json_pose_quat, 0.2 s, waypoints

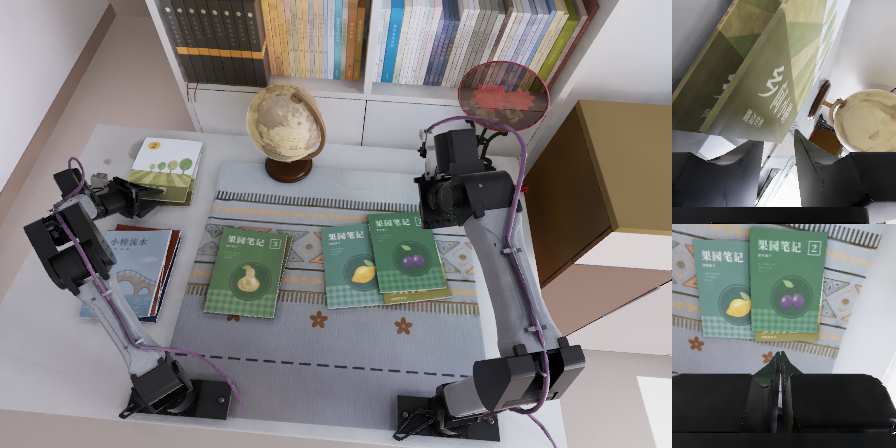R 330 -202 266, 50 11 -86, 21 -98 0, 0. L 488 468 29, 73 -43 -53, 51 -17 84, 29. Camera -100 -35 966, 50 2 -87, 7 -100 2
{"right": {"position": [0.330, -0.202, 0.266], "rotation": [0.026, -0.959, -0.105, -0.262], "gripper": 0.000}, "left": {"position": [0.488, 0.468, 0.029], "rotation": [0.433, 0.733, 0.477, 0.217], "gripper": 0.029}}

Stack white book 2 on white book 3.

{"right": {"rotation": [0.026, -0.959, -0.105, -0.263]}, "left": {"position": [0.474, 0.473, 0.025], "rotation": [0.390, 0.761, 0.463, 0.231], "gripper": 0.030}}
